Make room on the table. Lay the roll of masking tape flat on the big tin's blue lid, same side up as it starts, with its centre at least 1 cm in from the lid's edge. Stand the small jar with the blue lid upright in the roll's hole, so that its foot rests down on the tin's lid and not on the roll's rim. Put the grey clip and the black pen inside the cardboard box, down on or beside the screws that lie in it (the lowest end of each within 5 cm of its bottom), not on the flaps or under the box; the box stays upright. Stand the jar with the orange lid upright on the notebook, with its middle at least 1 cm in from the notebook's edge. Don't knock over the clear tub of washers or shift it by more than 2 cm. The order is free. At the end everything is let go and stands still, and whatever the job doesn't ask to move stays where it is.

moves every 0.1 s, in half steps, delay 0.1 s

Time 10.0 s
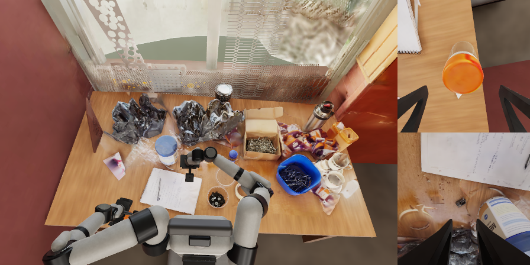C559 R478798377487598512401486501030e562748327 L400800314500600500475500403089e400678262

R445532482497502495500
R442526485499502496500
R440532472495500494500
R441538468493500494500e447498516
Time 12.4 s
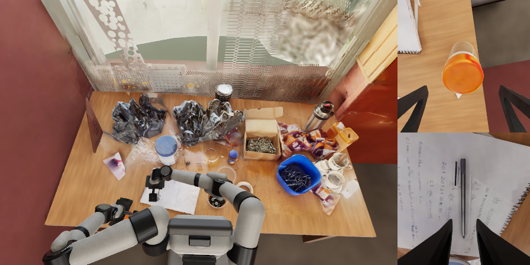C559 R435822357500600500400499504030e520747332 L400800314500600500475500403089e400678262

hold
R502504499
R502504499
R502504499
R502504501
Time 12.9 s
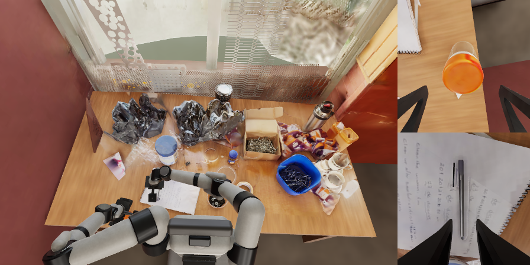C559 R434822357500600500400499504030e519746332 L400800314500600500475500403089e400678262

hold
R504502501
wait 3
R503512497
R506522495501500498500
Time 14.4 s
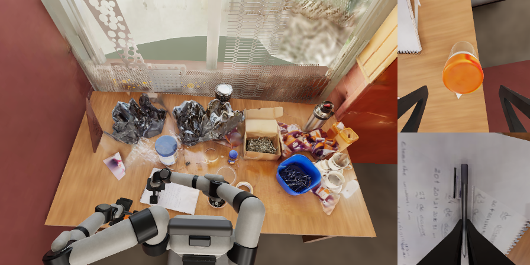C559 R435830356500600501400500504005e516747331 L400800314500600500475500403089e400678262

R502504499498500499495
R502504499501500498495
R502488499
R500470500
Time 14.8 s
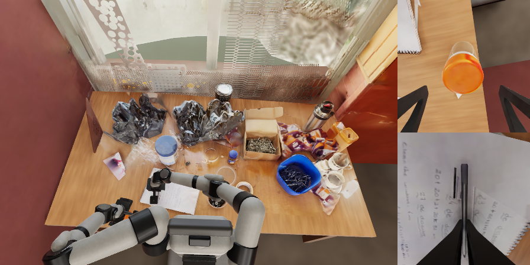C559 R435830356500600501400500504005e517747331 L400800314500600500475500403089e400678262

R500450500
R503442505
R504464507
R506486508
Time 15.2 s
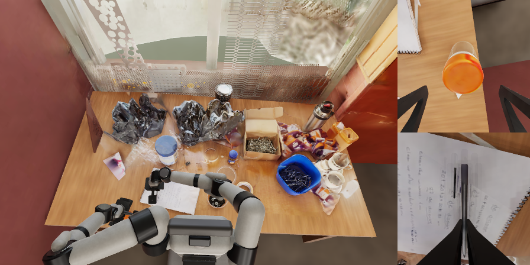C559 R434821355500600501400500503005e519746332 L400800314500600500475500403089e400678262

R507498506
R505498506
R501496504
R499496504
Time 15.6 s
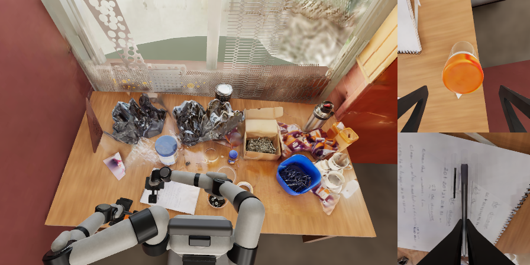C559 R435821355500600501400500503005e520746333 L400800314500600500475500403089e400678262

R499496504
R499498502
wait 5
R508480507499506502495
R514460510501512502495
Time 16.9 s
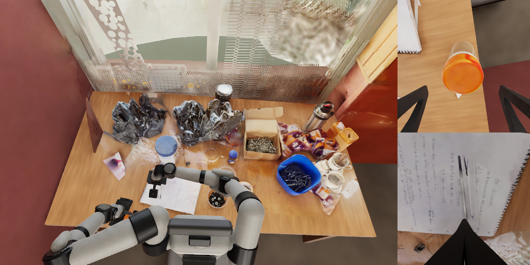C559 R440811361498600501401498516000e528744335 L400800314500600500475500403089e400678262

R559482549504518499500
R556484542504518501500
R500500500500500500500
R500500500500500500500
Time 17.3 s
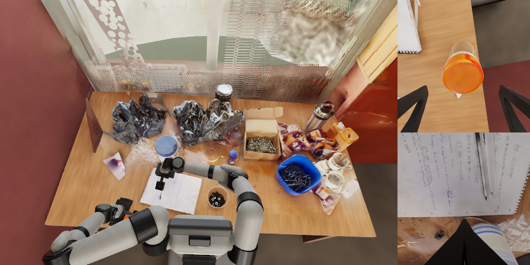C559 R451808369500600503404499528000e536739337 L400800314500600500475500403089e400678262

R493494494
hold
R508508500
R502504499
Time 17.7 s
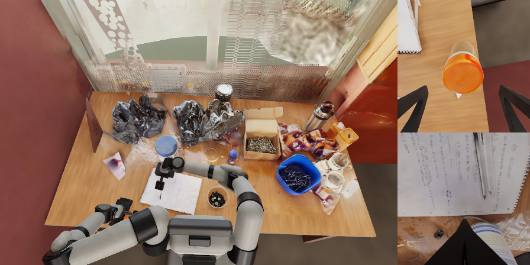C559 R450807368498600503404498527000e536739337 L400800314500600500475500403089e400678262

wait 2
R491516489498494499530
R479530479498486499530
R466540467498480499523
R455542455498476499505
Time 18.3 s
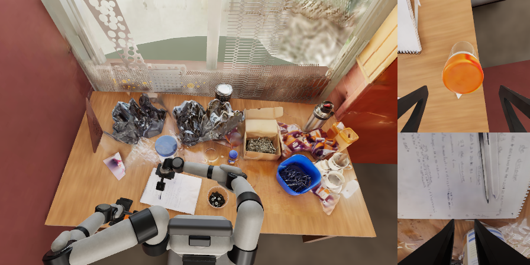C559 R449811367500600502403500523027e534740337 L400800314500600500475500403089e400678262

R456544460498476499500e451504496
R459546463498476501500e452504494
R471524477499486502500
R478522483499492502500
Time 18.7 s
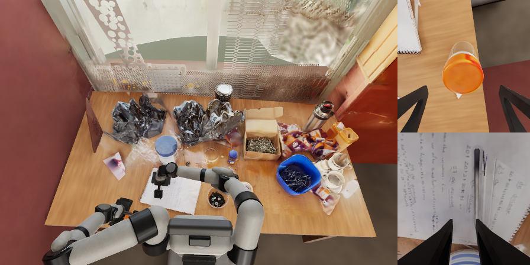C559 R443820361501600500400501509029e526741336 L400800314500600500475500403089e400678262

R483530487500492500500
R488526486498494499500
R489520486
R488518492
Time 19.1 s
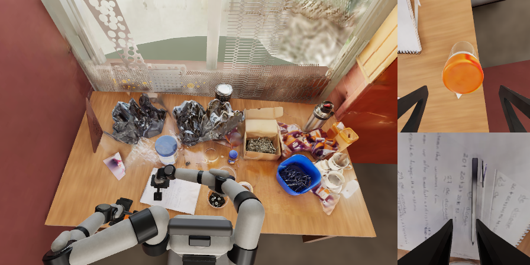C559 R441825359502600500400502506029e522743335 L400800314500600500475500403089e400678262

R492522493
R492518491
R492512491
R492512493
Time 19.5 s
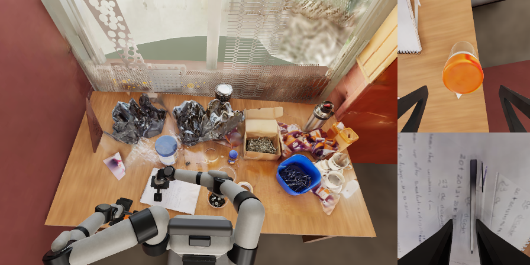C559 R441829359502600500400502507029e521744334 L400800314500600500475500403089e400678262

R493514494
R494516492
R494514492
R497512491
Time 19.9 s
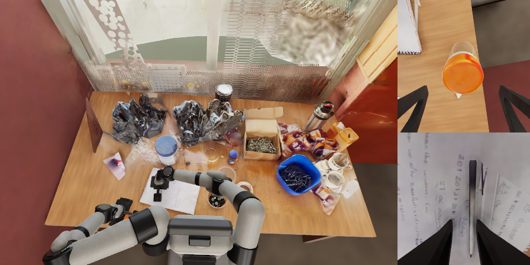C559 R440830359501600500400501506029e519744333 L400800314500600500475500403089e400678262

R497510489
R497510489
R497510489
R497508489
R497508489
R499508489
R499510489
R497508489
R495508490499498502487
R490508491499498502487
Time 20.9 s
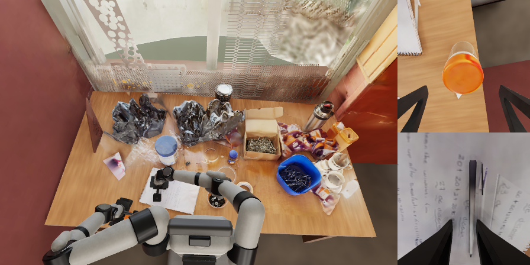C559 R439830359501600501400501506027e518744333 L400800314500600500475500403089e400678262

R493510489500498500476
R501510490498498499484
R505510491498498499495
R505510491499498498495
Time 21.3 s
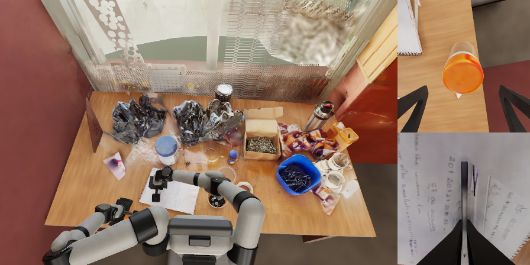C559 R437830359500600501400500505005e518744333 L400800314500600500475500403089e400678262

R506510493499498498495
R505494491
R504478493
R506458495
R501440504
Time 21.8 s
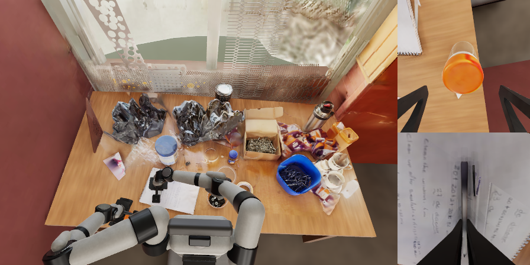C559 R438828357500600499400500504005e519744333 L400800314500600500475500403089e400678262

R498458506
R502484507
R504498507
R501496504
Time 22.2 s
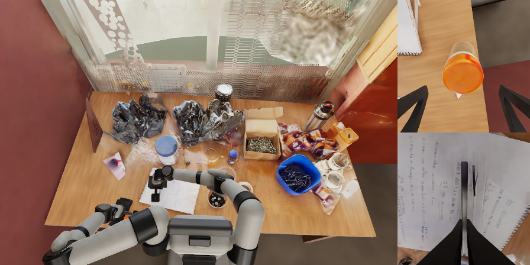C559 R438823357501600500400501503005e522742335 L400800314500600500475500403089e400678262

R497494503
R497494503
R497496503
R498496501
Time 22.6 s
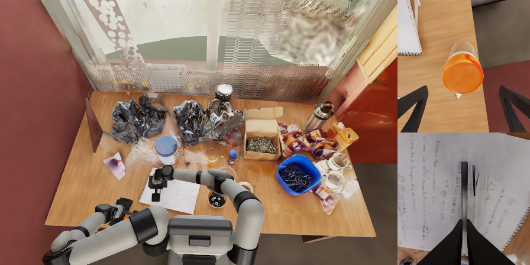C559 R439822358501600500400501504005e523742335 L400800314500600500475500403089e400678262

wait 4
R509480505501506502495
R521462508501512502495
R544460519502514501495
R561468526502516499495
R573476530502518499495
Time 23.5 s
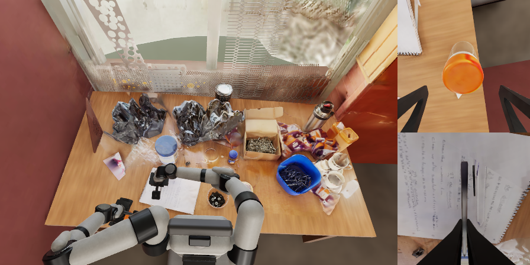C559 R442815359499600501401498512005e529740336 L400800314500600500475500403089e400678262

R571478529502518501495
R573480530502518501495
R573482530502518501495
R573484530504518499495
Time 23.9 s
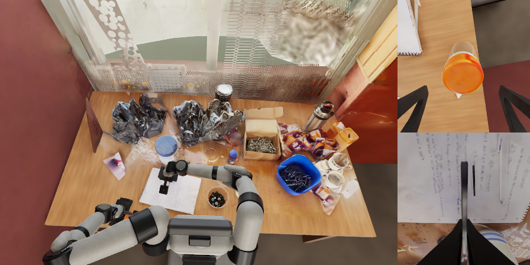C559 R455809365497600503403497524005e542737337 L400800314500600500475500403089e400678262

R571486529504518501495e556470496
R571486529502518501495e554470493
R572484532504518501495
R569486529503518503495
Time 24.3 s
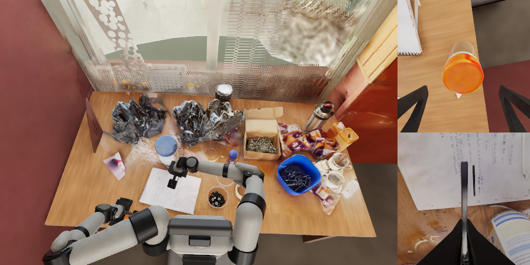C559 R469805370498600505407496536005e553732336 L400800314500600500475500403089e400678262

R569486529503518503495
R570486531502520501495
R571486529502518501495
R569488529504518501495
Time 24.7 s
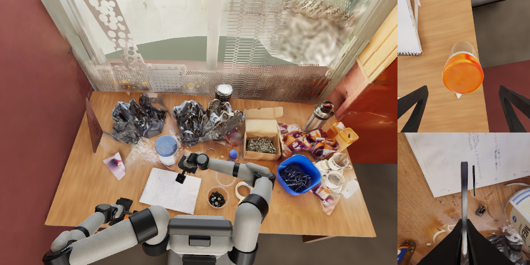C559 R482802376497600506412494547005e563728333 L400800314500600500475500403089e400678262

R571488529503518503495
R569488529503518503495
R571488529504518501495
R569490527504518501495
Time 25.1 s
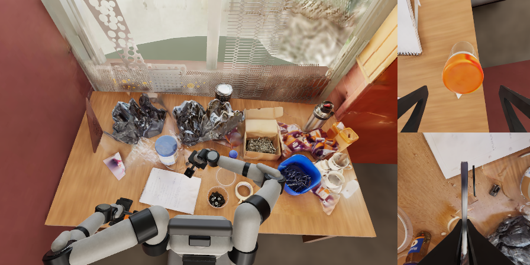C559 R495799381496600509419492558005e571725329 L400800314500600500475500403089e400678262

R569488529503518503495e537498473
R569488529503518503495e535500473
R568496522501518502495
R570502517499516502495
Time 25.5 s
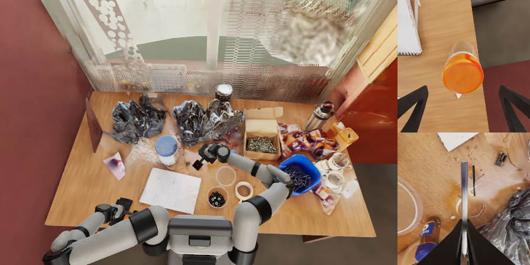C559 R508795388496599513427488568005e578722324 L400800314500600500475500403089e400678262

R568496522501516502495
R569492527502516501495
R569494527502518501495
R569496527503518503495e521502479
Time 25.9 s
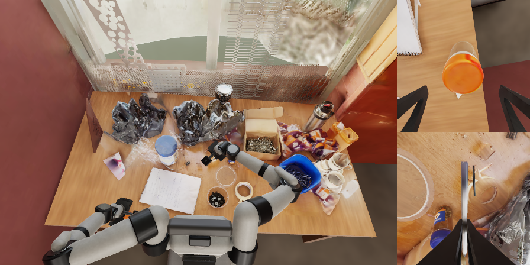C559 R521794393496599513436488576005e583720320 L400800314500600500475500403089e400678262

R572496525503518503495e521506479
R572504519499516502495
R566508517499516502495
R568502524501518502495
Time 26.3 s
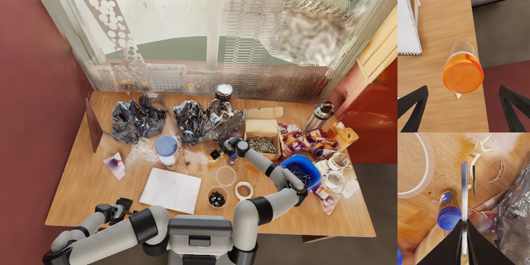C559 R537791399497599516447485583005e587719317 L400800314500600500475500403089e400678262

R570502525501518502495
R570504525501516502495
R570506523501516502495
R568508522501516502495e507516490
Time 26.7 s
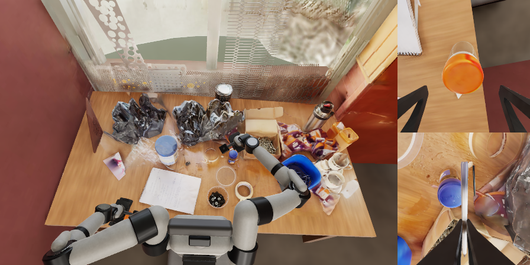C559 R549790405497598517457483589005e588719315 L400800314500600500475500403089e400678262

R568510524501518502495e507520492
R568518518499518502495
R568522518500516500495
R564520523502516501495
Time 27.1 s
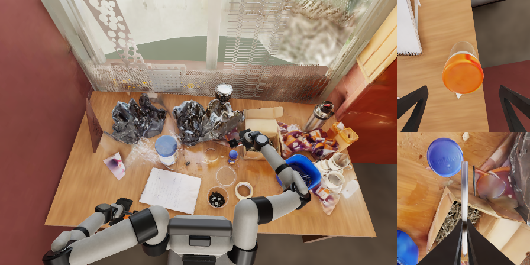C559 R563791410498598519469481593005e589721315 L400800314500600500475500403089e400678262

R561518526503516503495
R556526523503514503495
R558532523501514502495
R554538522501516502495e483540514
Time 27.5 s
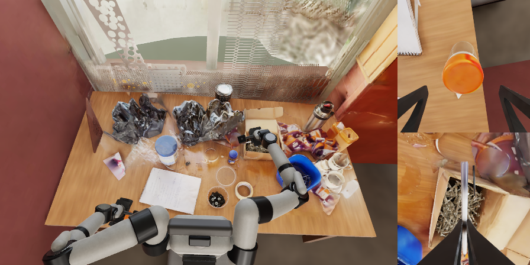C559 R577794415499598521481479596005e588724316 L400800314500600500475500403089e400678262

R551542524503516503495e481542515
R542558514501514502495
R538568511499514502495
R528570512501514502495
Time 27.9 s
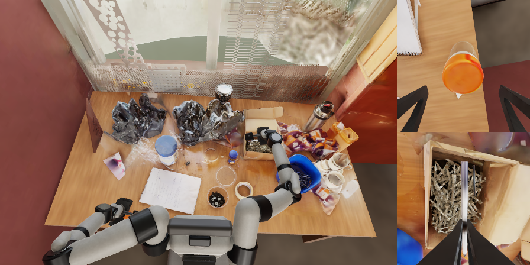C559 R589801420501597523494477597005e583730320 L400800314500600500475500403089e400678262

R517570513503514505495
R504574507501514504495
R497576503501514502495
R487560502501506502495
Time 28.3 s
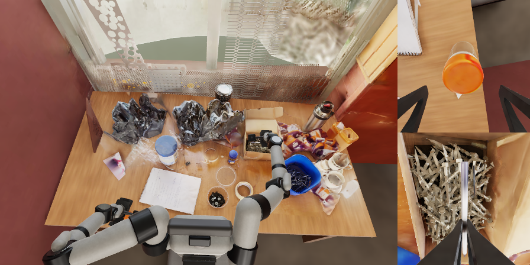C559 R595813422503597524506475597005e576735326 L400800314500600500475500403089e400678262

R485548500
R490526499500498500517
R490514499500498500517e496512499
R493502502502498501514
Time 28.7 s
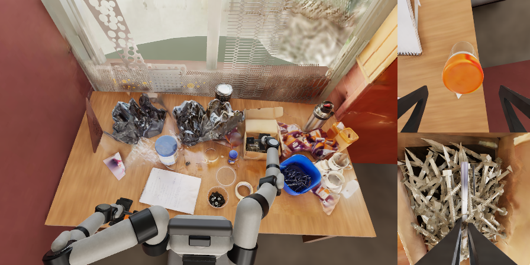C559 R594821422502597524509475597013e570738329 L400800314500600500475500403089e400678262

R501504498
R501512490
R501514490
R502508494
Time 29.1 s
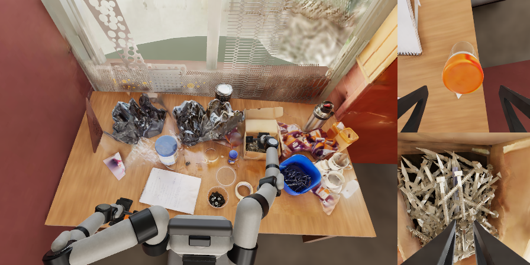C559 R593821423502597526508474596021e571738328 L400800314500600500475500403089e400678262

R499482496
R499460496
R506438493
R516432488
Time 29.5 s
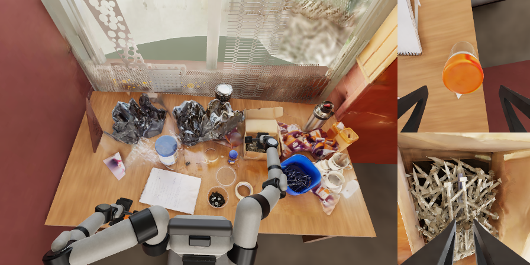C559 R591816422501597525508475596021e575737325 L400800314500600500475500403089e400678262

R512432487
R509434490
R508460494
R506480500e506502493
